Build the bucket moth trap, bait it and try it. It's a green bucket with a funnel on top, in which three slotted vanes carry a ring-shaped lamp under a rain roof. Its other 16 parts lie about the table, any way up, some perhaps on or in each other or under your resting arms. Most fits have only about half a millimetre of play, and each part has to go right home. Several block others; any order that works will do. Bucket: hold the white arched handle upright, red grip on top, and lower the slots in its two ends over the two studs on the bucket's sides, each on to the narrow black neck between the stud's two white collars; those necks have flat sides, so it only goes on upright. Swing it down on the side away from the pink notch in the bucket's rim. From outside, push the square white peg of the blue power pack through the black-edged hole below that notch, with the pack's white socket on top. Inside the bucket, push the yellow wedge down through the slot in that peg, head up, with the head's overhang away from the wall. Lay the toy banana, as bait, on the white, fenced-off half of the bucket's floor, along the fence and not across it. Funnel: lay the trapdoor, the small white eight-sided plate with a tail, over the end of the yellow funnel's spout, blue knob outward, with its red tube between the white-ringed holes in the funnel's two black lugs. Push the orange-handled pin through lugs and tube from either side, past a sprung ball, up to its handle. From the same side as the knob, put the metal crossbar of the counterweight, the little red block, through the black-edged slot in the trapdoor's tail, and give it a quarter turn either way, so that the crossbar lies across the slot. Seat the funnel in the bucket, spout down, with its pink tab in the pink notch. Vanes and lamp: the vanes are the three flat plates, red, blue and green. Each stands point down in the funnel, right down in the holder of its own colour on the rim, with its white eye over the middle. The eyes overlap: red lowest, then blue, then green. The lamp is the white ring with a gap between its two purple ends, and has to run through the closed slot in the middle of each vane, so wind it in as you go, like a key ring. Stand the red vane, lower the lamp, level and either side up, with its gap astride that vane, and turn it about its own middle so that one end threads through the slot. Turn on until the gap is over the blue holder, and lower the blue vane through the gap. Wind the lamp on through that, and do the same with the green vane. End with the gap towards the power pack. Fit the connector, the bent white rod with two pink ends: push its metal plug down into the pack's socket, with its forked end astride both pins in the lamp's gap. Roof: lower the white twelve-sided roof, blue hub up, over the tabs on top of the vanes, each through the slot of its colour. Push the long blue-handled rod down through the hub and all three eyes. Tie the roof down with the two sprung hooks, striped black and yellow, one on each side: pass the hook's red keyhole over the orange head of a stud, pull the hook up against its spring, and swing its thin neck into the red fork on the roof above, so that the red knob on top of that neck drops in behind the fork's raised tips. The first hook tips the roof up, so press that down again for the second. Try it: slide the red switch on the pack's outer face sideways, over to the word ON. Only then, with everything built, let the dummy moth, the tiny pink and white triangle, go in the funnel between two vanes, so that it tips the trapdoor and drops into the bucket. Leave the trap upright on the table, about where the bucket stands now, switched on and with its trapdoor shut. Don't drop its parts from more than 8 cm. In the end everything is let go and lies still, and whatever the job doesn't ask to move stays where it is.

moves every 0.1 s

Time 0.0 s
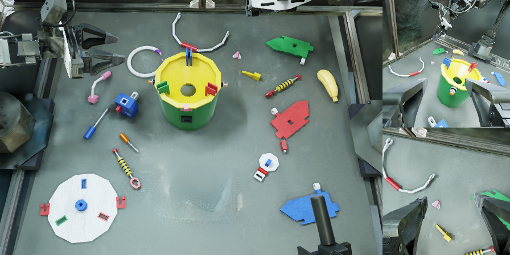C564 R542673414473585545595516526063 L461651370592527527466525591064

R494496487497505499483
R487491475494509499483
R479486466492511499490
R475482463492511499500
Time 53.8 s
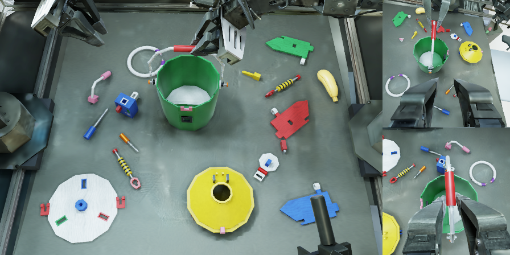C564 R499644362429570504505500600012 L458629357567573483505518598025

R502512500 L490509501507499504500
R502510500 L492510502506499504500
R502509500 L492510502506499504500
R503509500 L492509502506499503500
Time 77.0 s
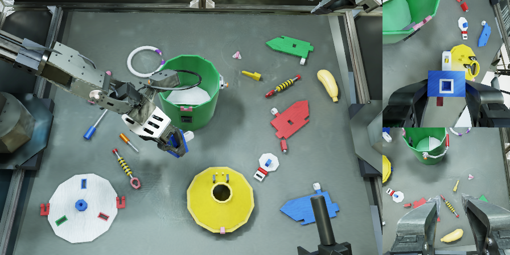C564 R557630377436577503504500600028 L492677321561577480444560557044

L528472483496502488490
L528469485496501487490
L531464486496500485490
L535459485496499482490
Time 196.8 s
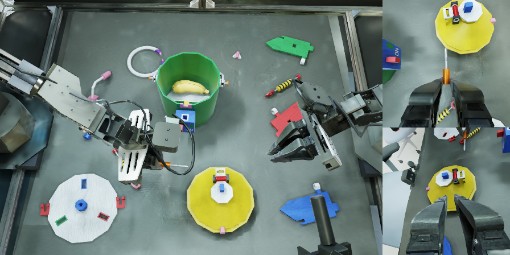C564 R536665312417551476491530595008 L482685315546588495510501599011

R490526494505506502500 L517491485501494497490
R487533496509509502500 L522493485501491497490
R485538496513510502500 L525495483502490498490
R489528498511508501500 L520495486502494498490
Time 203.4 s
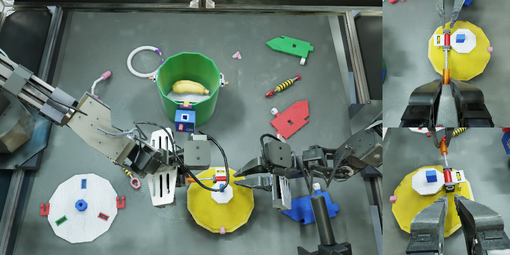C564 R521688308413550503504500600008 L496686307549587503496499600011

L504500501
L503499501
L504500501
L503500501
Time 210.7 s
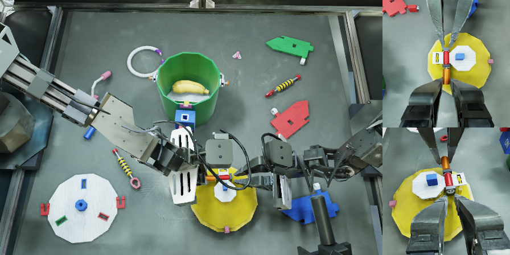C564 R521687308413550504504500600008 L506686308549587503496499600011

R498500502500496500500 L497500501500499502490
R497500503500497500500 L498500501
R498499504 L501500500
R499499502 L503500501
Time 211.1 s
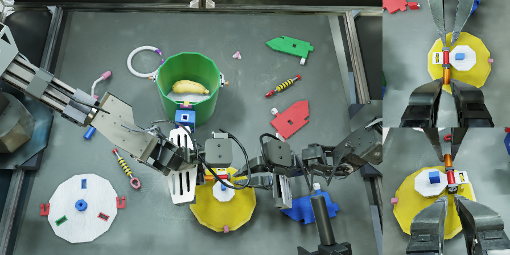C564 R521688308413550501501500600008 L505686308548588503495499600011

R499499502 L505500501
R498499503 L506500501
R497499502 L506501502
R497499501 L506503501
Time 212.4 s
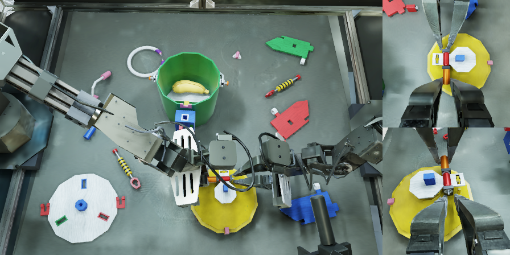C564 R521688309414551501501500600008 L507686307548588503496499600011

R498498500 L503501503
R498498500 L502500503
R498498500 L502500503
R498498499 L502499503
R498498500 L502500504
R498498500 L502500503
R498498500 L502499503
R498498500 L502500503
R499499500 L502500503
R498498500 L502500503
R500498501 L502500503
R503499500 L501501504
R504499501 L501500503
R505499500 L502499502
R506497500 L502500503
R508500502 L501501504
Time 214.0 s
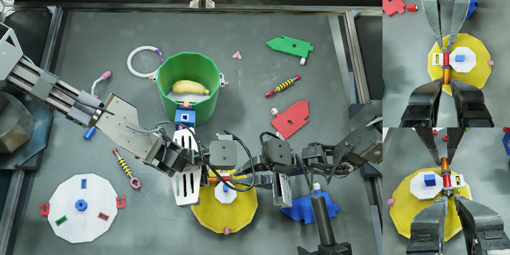C564 R521687309413550501501500600008 L507686307548588503496499600011

R507500501 L501499502
R506501500
R506502499
R505501499
R506502499
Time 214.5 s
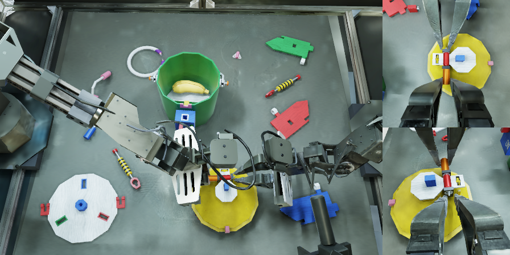C564 R522687309413549502502500600008 L507686308548588503496499600011

R506502499
R505503499
R504503499
R504504500 L498501498
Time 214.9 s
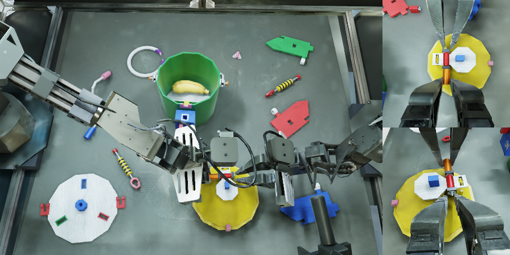C564 R522687309413549501501500600008 L508686309548588503495499600011

R503504500 L498501498
R502503499 L498500497
R501502500 L498500497
L498500498
L498501498
R501502500 L498500497
L499500497
L498501498
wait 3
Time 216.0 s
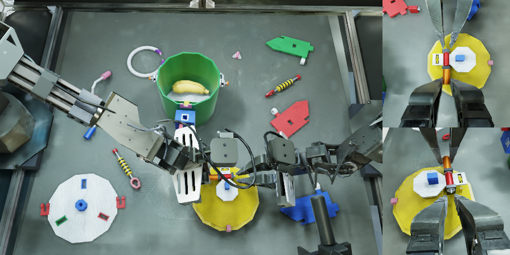C564 R523687309413550501501500600008 L507686308548588503496499600011

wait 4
L499500500500500500516
L499500500500500500516
L499500500500500501512
hold
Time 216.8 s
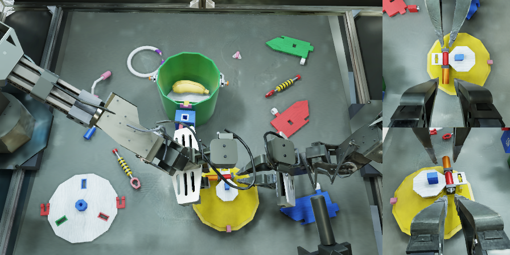C564 R523687309413550501501500600008 L507686308548588503495499600025

hold
hold
hold
hold
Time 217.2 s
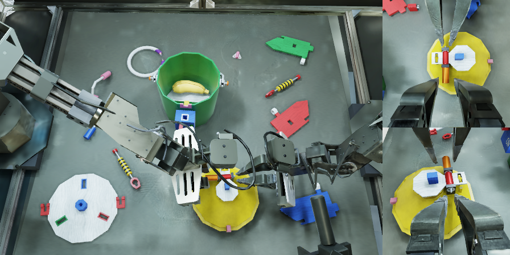C564 R523687309413550501501500600008 L507686308547588503496499600025

hold
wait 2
R510495501499500499500
R519489502497501499500
R522488505491503496524
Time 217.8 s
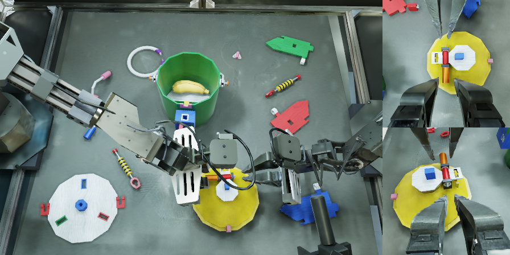C564 R526686310414551501503502600008 L507686308547588503496499600025

R521491508486504493524
R515495513483506491514
R512499517482508490500
R510501517482509489500
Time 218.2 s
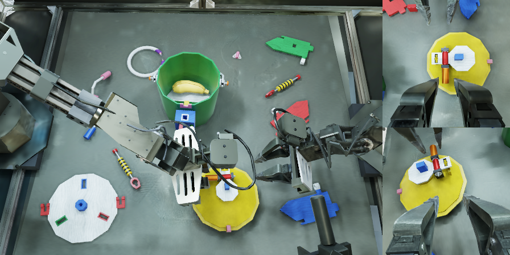C564 R533685313420560495511523597032 L507686308547588503496499600025

R509502515483509489500
R508502516483510489500
R509502515484510489500
R510502516485510488500
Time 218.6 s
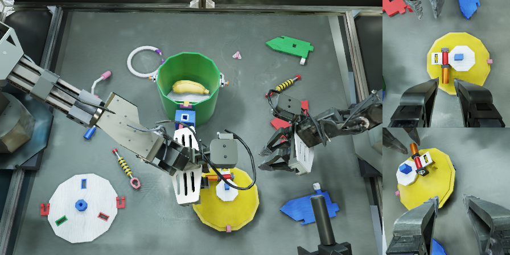C564 R536686319428569490526540588032 L507686308547588503496499600025

R509501515484510488500
R508500515485511488500
R507499515485511488500
R505498514488510488500
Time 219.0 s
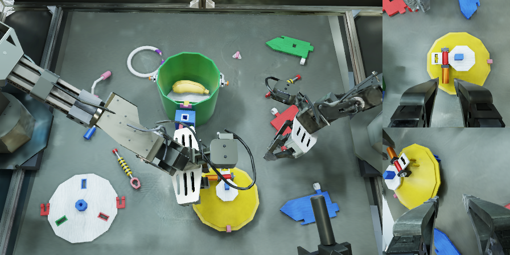C564 R541688324438577485545551573032 L507686308547588503496499600025

R504497514489509488500
R504496514489509488500
R503496514488510487500
R502496514488511487500 L494488500
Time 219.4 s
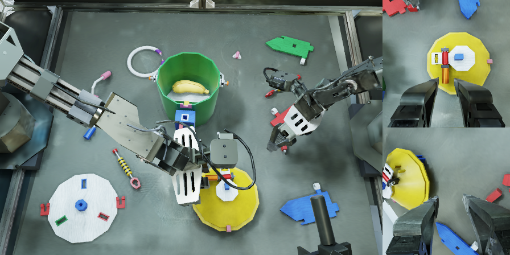C564 R544688328449584480563552558032 L507686308547588503496499600025

R503497514489511486500 L487476500500500499500
R503498513490509487500 L479465501500501497500
R501498512492507489500 L472465502500501497500
R500497511493507490500 L468471503
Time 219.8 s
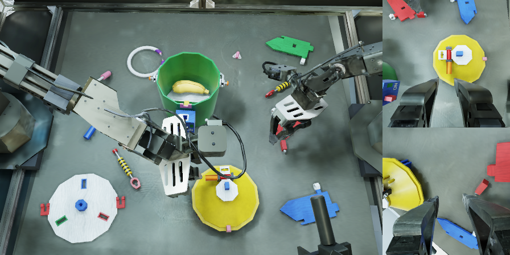C564 R547689332461589474577546544032 L501675309550587503495499600025

R501497509493507490500 L466474504500502498500
R501497510493506491500 L464476506
R501497509493506491500 L464476506500502498500
R498497508496505494500 L474487504
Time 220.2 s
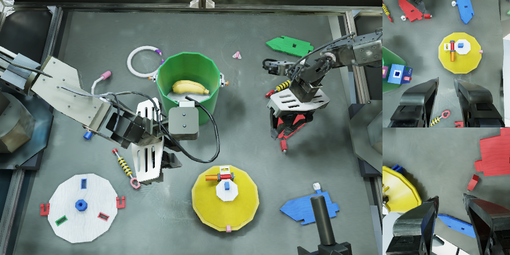C564 R549689334470590470585540535032 L493665312553585502496500600025

R498497507496504493500 L474487503501502499500
R499498508495505492500 L470486506501502500500
R500497510494506491500 L465479507501503499500
R499497508496504494500 L474488504
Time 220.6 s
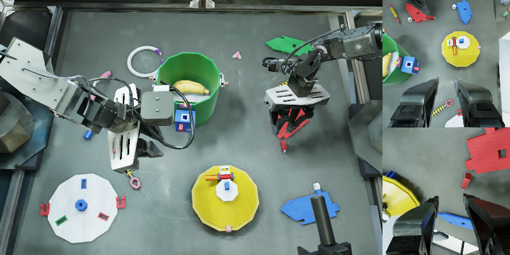C564 R551689336478591466591531526032 L483656315556583501498500600025

R498497508495504493500 L474490504500502500500
R499497507494504492500 L470489506501502500500
R500497510494506490500 L465483507501502499500
R499497508496504494500 L474491504
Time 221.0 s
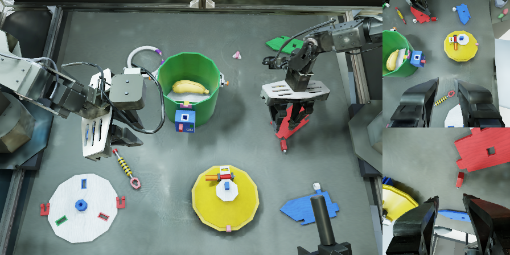C564 R552690338487591461595522520032 L474649317559581500499501600025

R499498507496503493500 L475493505501502500500
R500498507495504491500 L472490507
R501499509494505489500 L467484507501502500500
R499498508496504494500 L476493504
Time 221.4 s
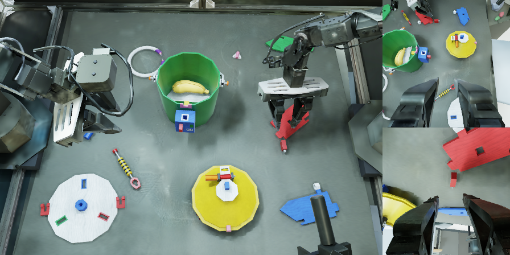C564 R554690340496589456598512514032 L466641320561579499499502600025

R498500505497503494500 L477494504501503501500
R499502504496504493500 L475493505501503501500
R500503504496504492500 L474491504501502501500
R500502504497503494500 L478494503502502501500
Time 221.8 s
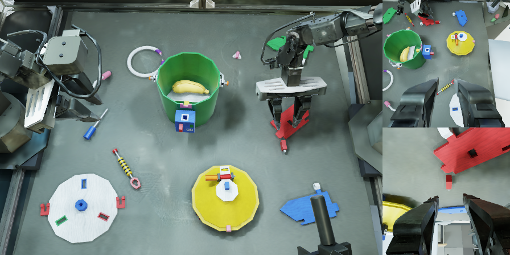C564 R555692341502588452599503510032 L457635323563577498501502600025

R498500503498502497500 L486501501502502502500
R496502501 L490502501
R496504499 L491503501502501502500
R497505497499501500500 L490502500
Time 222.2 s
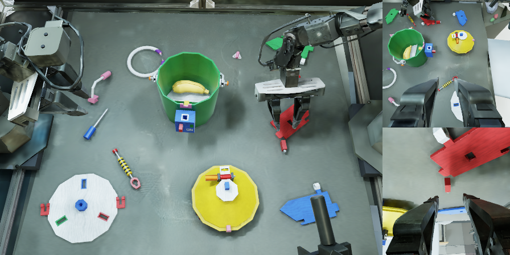C564 R555694341504587451600500508032 L453632324564577497502502600025

R498504497 L492502500
R499504496 L494503500
R500505495 L495502500501501501500
R500505494 L495501498
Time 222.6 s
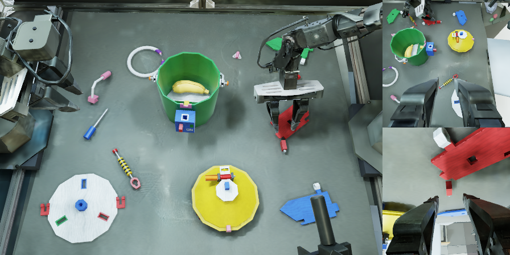C564 R555696341504587451600500507032 L450630325564576497502502600025

R500504494 L496501499
R500503495499499499500 L497504498
R499501496 L500504497
R499499497 L501504496
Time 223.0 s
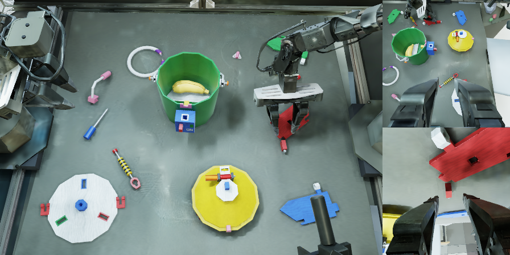C564 R555697340505587450600499507032 L449630325564576497503502600025

R499498498 L503505496
R499498499 L503505497
R498498499 L503505496
R498498499 L502504497
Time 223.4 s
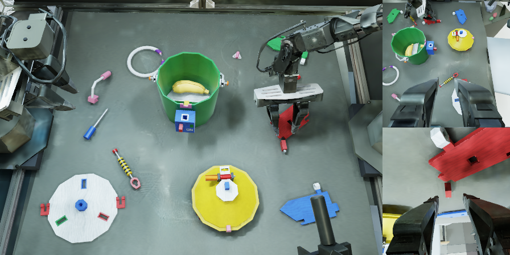C564 R555697339505587450600499507032 L449630325564577497503501600025

R498498500 L502502498
R498499500
R497499500
R498499500
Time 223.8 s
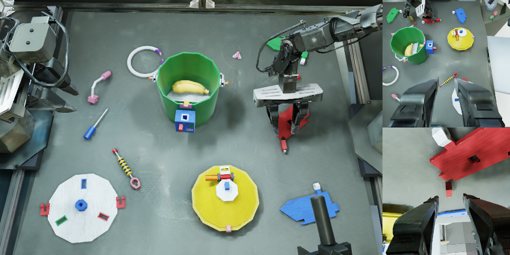C564 R555697339505586450600499508032 L449631325563577497504501600025

hold
hold
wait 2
R501506497
R501510494
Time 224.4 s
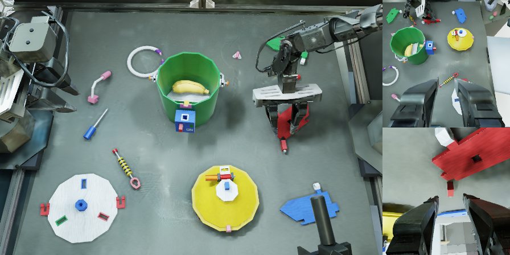C564 R554697339504587450600500507032 L449631325563577497504501600025

R503513493
R505510494
R506509494
R506509494
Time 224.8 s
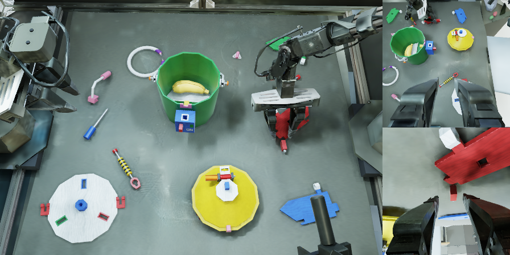C564 R553700338503587451600500507032 L449631325563577497504501600025

R506510493
R507511493
R507510494
R506508495
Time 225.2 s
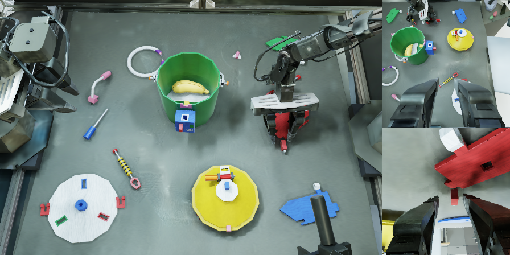C564 R553702336503587451600501507032 L449631325563577497504501600025

R506506496
R507504496
R506503497
R506503497
R506503498
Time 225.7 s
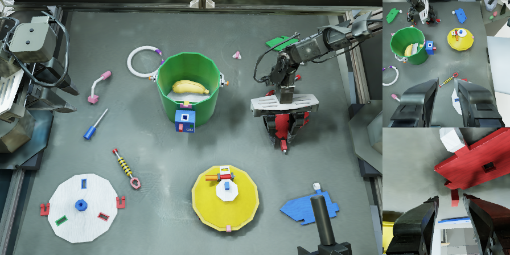C564 R553703336503587450600500507032 L449631325563577497504501600025

R506503498
R504502498
R502501499
hold
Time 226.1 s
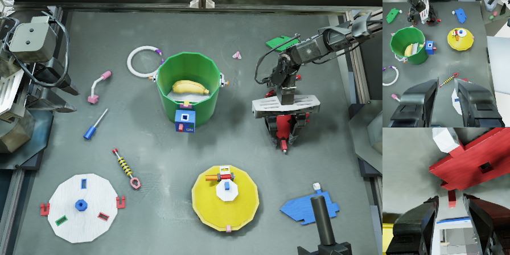C564 R555703335504587450600499508032 L449631325563577497504501600025

hold
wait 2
R500500500500500500468
R500501500500501500468
R500500501500501500482
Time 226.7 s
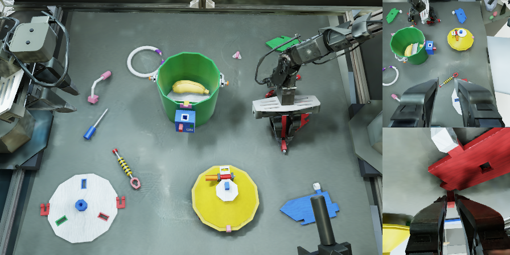C564 R555704335504586450600499507009 L449631325563577497504501600025

R501500500500500499492
R500500500500500500492
R500500501500500500492
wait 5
R500487500
R499473500501500501492
R494468498503497508492
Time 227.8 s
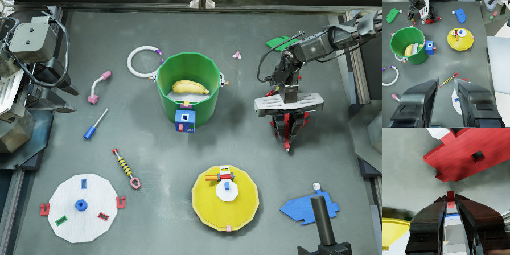C564 R556699335505587450600499508009 L449631325563577497504501600025

R488469497505494515492
R486475494506491519492
R486481493506490520492
R485487493506490520492
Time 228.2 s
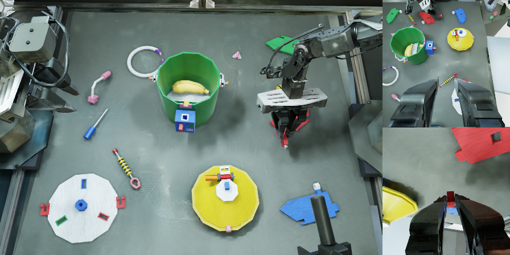C564 R552691333491589456596519519009 L449631325563577497504501600025

R485489493507491520492
R485490493507491520492
R485490493508490520492
R485491492508490519492
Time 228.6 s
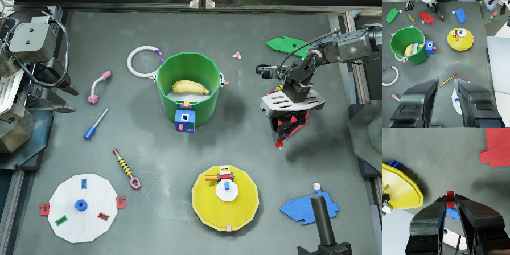C564 R547689331476590462587537533009 L449631325563577497504501600025

R484490492508490519492
R484490492509489518492
R483489493509490519492
R483489492510489518492
